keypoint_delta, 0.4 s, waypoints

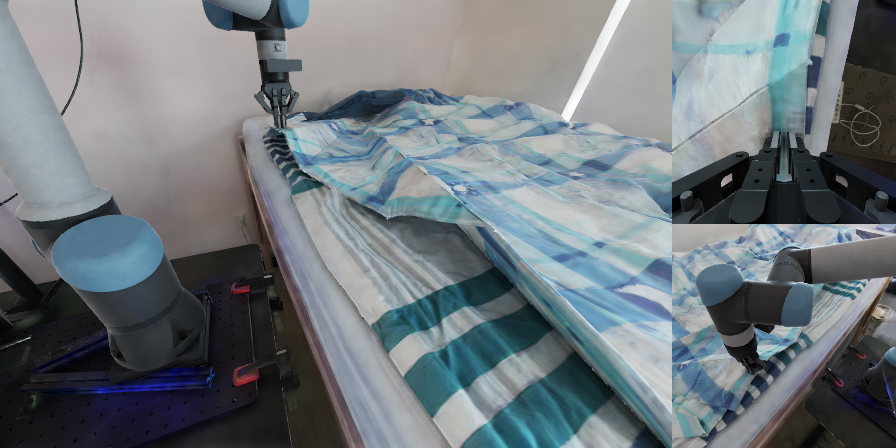R -164 174 789, 0 100 0, -85 0 -53, 6. Camera 466, 1 57 82, 100 -1 0

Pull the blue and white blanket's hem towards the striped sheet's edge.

R500499500494500497505500503
